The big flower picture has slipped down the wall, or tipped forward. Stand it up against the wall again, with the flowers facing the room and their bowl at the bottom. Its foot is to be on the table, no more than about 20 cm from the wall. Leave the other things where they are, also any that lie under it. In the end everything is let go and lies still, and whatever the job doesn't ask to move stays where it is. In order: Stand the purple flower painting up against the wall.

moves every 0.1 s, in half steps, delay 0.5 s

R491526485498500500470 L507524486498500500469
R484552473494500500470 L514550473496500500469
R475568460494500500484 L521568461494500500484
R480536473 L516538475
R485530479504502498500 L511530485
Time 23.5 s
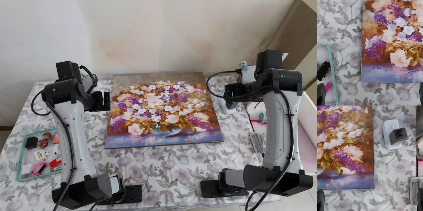C556 R573640354497589545600500507092 L434641347496589545600502505091

R487534483504502498500 L509536489504498502500
R482554475498502498500 L512554479
R480556473 L514554477500498502500
R482554475500504498500 L512554479502498502500
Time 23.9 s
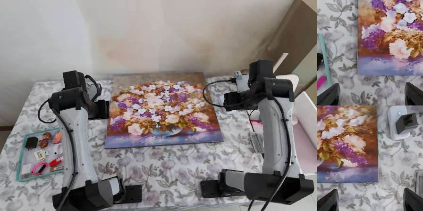C556 R569650348496591540600501508069 L437652341498592539600501504068

R484554477500504498500 L511554481502498502500
R483554479498504498500 L511556483502496500500
R485556479 L511558483502496500500
R485558481498504500500 L511558485502496502500
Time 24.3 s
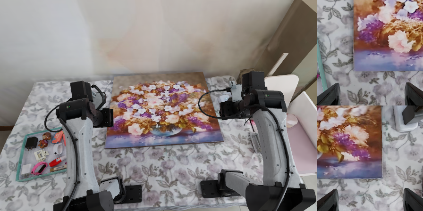C556 R566659344496593538600501509069 L439660337498593537600501503068

R487560481 L509558487502496502500
R487560483500504500500 L509560489500496502500
R485560483500504498500 L507560488
R487560487500504498500 L507562490500498500500
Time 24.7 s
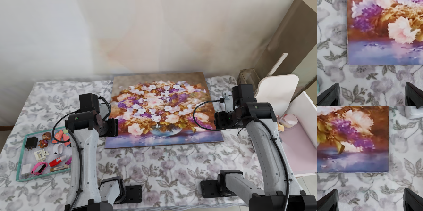C556 R563671338496594534600500509069 L442672332499594534600501503068

R489560491500504498500 L507562492
R491562491500504500500 L506562496502498502500
R490562493500504500500 L506564496502498502500
R490568495500504500500 L504566500502496502500
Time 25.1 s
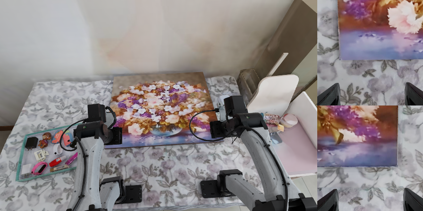C556 R561681334497595531600501509069 L444682329498595531600501503068

R492566501500504498500 L502566504502496502500
R492560503 L502560506
R493550508502502498500 L499550510502496500500
R495536508 L499538510
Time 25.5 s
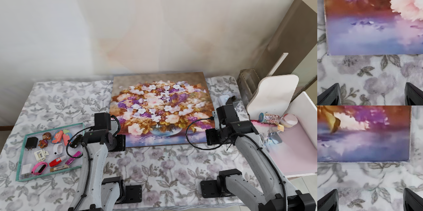C556 R559693331497596527600501509069 L446694325499596527600501501068

R497528510502502500500 L499530512
R499524510 L499526510
R500522506 L497524508502498500500
R500520504500502498500 L498520506
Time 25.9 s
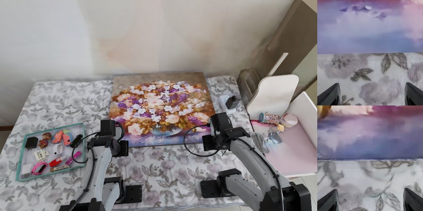C556 R558705329498597524600500508069 L447705324499597525600501502068

R500518502 L500518506
R500518502 L500520502
R500520500498500498500 L500520502500500502500
R500516500 L500518500
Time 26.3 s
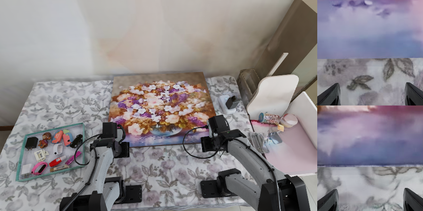C556 R557709330498597525600500508069 L447709324499597525600501503068

R500510500 L500510502
L498506502
L498504500
R500502494 L498504498
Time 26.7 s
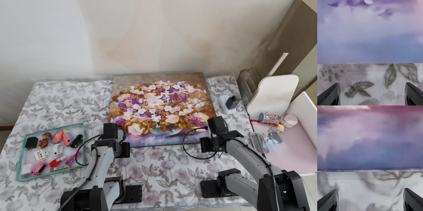C556 R557712330498597524600500507069 L447712325499597525600501503068

R502502494 L498504496
R502502496 L498504496
R502502496 L498502498
R502502496 L500502498
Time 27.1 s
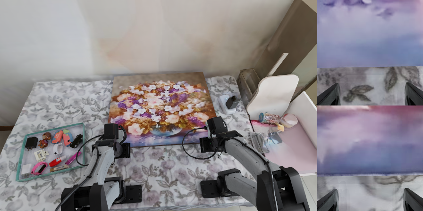C556 R557713331498597525600500507069 L447713325499597526600501502068

R500502496 L500500500
R500502496
R500502496
hold
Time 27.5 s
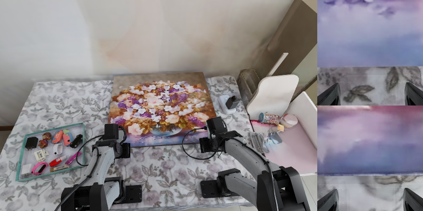C556 R557713331498597525600500508069 L447713325498597525600501503068

hold
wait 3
R499504514 L499504512
R498510526 L498510526
R487506545 L487508545
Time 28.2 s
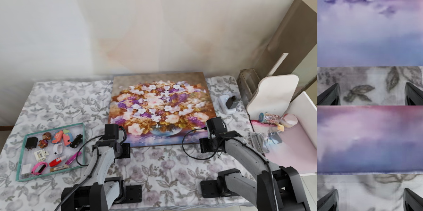C556 R557713330499597523600499507069 L447713325498597525600501503068

R475494566508502503500 L477496567
R469492572510502503500 L471492572508502501500
R469492566510502503500 L471492564506504498500
R500500500500500500500 L500500500500500500500
R500500500 L500500500
R511500481 L507500484
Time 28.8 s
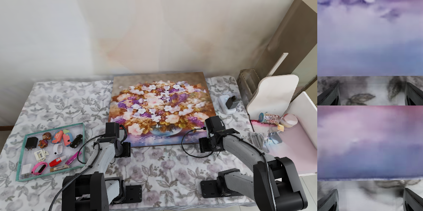C556 R556715333499598520600499507069 L446716329498598522600501503068

R511500481 L503500488
R509500487 L503500490
R506500494 L503500490
R504500496 L503500492
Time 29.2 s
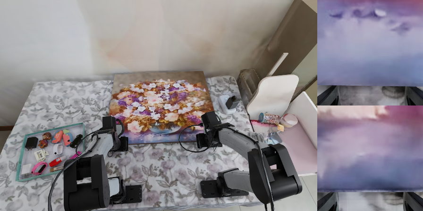C556 R554715336500598519600499507069 L444716332498598521600501503068

R504500496 L503500492
R504500496 L503500492
R504500496 L501500492
R504500498 L500500494
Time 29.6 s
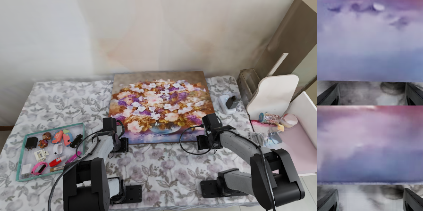C556 R555715334499598520600499507069 L444716332498598521600501504068

hold
hold
hold
hold
R495492512506504502500 L499494516504504500500
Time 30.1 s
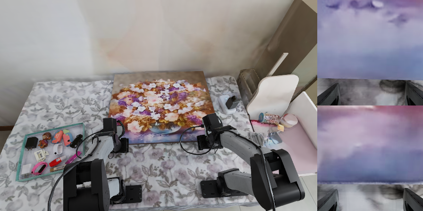C556 R555715334499598520600499508069 L444716331498598521600501504068

R490486525512508503500 L500486530508508499500
R490486533512508503500 L499486538508508499500
R491488537510506503500 L501486544508508499500
R491488543510504503500 L501490544508506501500
R491486545510504503500 L501492540508506499500
R489488547510502503500 L499490542508504499500
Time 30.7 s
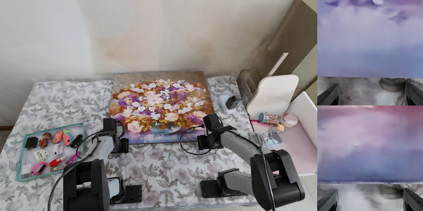C556 R555715334499598520600499508069 L444716331498598521600501504068

R490488549510502503500 L499488548510502499500
R490488553510502503500 L500488554510502499500
R492488558510502503500 L498488558512502499500
R490488553512500503500 L498488554514500499500
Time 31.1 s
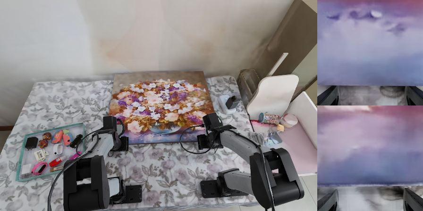C556 R555715336500598520600499506069 L444716333498598520600502502068

R490488553514500503500 L498488554514500501500
R490488553514498503500 L498488554514500501500
R490488557514498503500 L500486556514500499500
R490488559514498503500 L498488558514500499500
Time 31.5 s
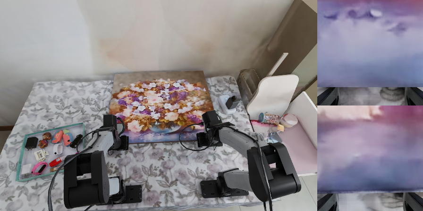C556 R555716338500598518600499505069 L444716335499598518600501501068

R490488559514498503500 L498488558514498499500
R490488555516500503500 L498488556514498499500
R490488551516500503500 L498488550516498499500
R491488545516500503500 L499488546516500499500
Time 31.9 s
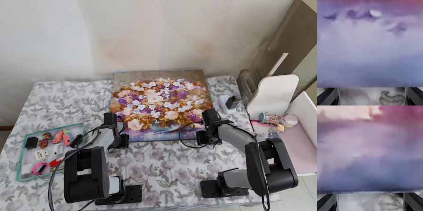C556 R555716340500598518600499505069 L444716337499598518600501501068

R491488543514500503500 L501488544516500499500
R491488543514500503500 L501488542514500499500
R491488541514500503500 L499488542514500499500
R491488539514500501500 L499488538514500499500
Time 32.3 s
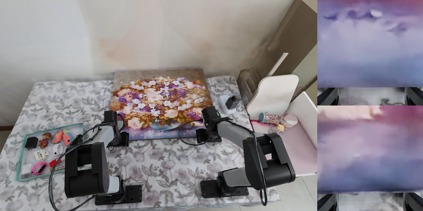C556 R555716342499598518600499506069 L444716338499598518600501501068

R494488530512500501500 L500490530512500501500
R495490520508500501500 L499492518506500500500
R495492514506500500500 L499494514
R495492514 L499494514
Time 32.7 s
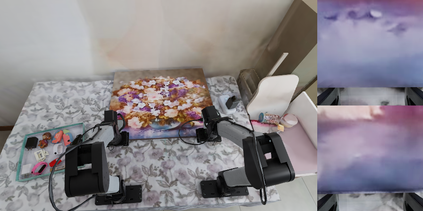C556 R554715344499598520600500506069 L443715341498598520600501501068

R497492512 L497494512
R497494510 L497494512
R497494510 L497494512
R497494508 L497494512
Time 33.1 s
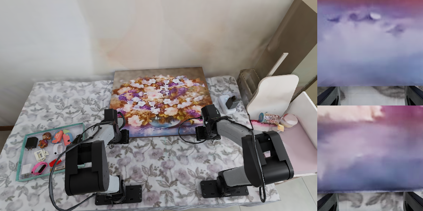C556 R554715346499598522600499506069 L444715342499598522600501501068

R497496508 L497494512
R498496506 L497494510
R498496506 L499494510
R498496506 L499494510
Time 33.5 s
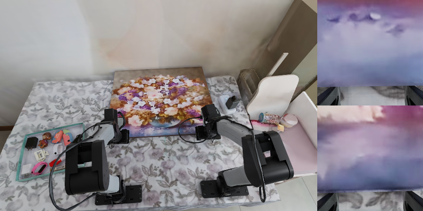C556 R554715347500597522600499505069 L444715342499598522600500501068

R498496506 L497494510
R498496506 L497494510
R498496506 L497494510
R498496506 L499494510
R498498506 L497494510
R498498504 L497496510
R498498504 L497496510
R498498504 L497496510
R498498504 L497496510
R499464510504500502524 L497462514506500500524
R499430516506500504524 L497428520508500499524
R498408558511500509513 L498408562517498493513
R500410586513502511500 L499406594523496486500
R510468555493502508500 L505472546495498482500
R514522525478500504500 L508536505473500480500
R513546511472498504500 L513564491465500479500
R512546495474496504500 L514564473465500481500
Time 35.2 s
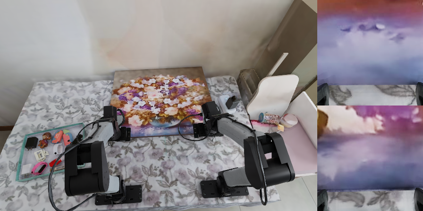C556 R552699360496592539600502505092 L441697358496591541600504502091

R512538507478496504500 L511556485471500482500
R511538515480496505500 L509556493473500482500
R512540531482496505500 L505560508475500482500
R511546513480498505500 L509564493473500482500
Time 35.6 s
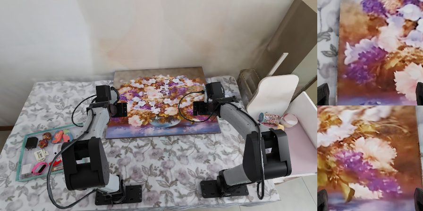C556 R552691376492588546600507503092 L440689375499586552600500503091

R511550513480498505500 L509568493473500482500
R511552517479496507500 L508570499473502482500
R514554533481498507500 L505570514475502480500
R515556517480498505500 L508574497473502482500
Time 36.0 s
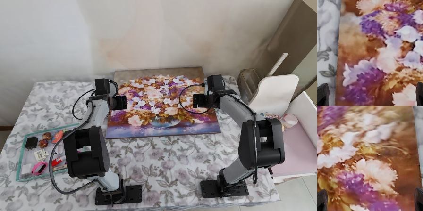C556 R553689386490586550599510504092 L439686385501583556600497503091

R513558517481498507500 L508578497473500482500
R513560521481496507500 L508580503473500482500
R514564535483496509500 L505582520475500480500
R513566519479498507500 L506586500473502482500
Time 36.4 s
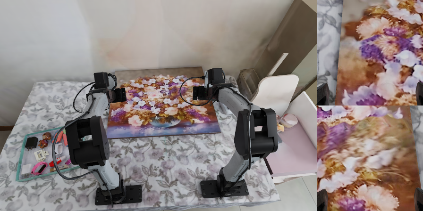C556 R553688397487583554599513504092 L437685396503579562600493503091

R513570519479498507500 L506590498473502482500
R512570523481498507500 L506592504473502482500
R515572539483498509500 L502590524477502480500
R517576521479498507500 L504596506473502482500
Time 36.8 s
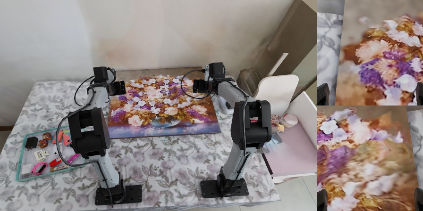C556 R554687411484579560599517504092 L436684410506574567599490503091

R517582521479498509500 L504602502473502482500
R514584523479498509500 L503604508473502480500
R515586537483500511500 L502604524477502480500
R515586521479500509500 L503608508473502482500
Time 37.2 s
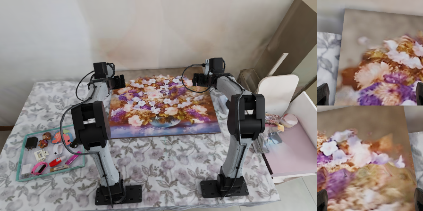C556 R555687421482575564598519506092 L435684420508569572599487502091

R517592519479500511500 L504614506471502482500
R516594525479500511500 L501616512473502482500
R519598539483500511500 L498620526475502480500
R519600521479500511500 L500624506471502482500
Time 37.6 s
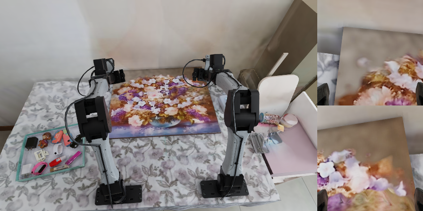C556 R556689435479570568597522507092 L433685433510563577599483501091

R517610519477500510500 L500634506471502482500
R517612519477500510500 L500636506471502482500
R516612523479500511500 L499634512473502482500
R517618511475500510500 L500638504471502482500
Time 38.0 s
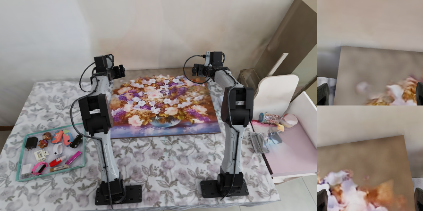C556 R557690445477565572597525508092 L431686443512558581598480500091

R517614493473498508500 L503636486467502484500
R515610487472498506500 L504634478465502483500
R513610481472498506500 L504632474465504485500
R513610481472500506500 L504632472465504485500
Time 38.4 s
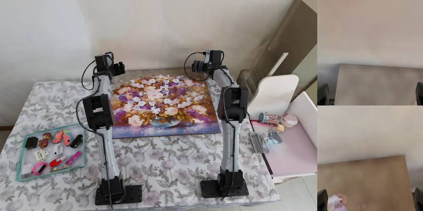C556 R558693455475560576596527509092 L430689453513552584597477499091

R514616475468500506500 L502638468461504485500
R514616475468500506500 L502640466461504485500
R514614473468500506500 L504640466459504487500
R515612465466500506500 L505640458457504487500
